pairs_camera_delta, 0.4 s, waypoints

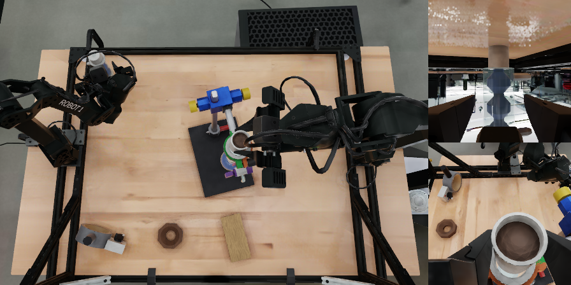R 52 -2 584, -77 9 63, 3 -98 17, 38. L -357 -242 962, -32 -79 52, -94 34 -7, 58. Camera 949, -1 -21 -98

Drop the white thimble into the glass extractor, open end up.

R: position x=+0 y=+4 z=+18 rotation rx=-0.1 ry=-0.1 rz=+0.0 grip=-38 | L: grip=+1
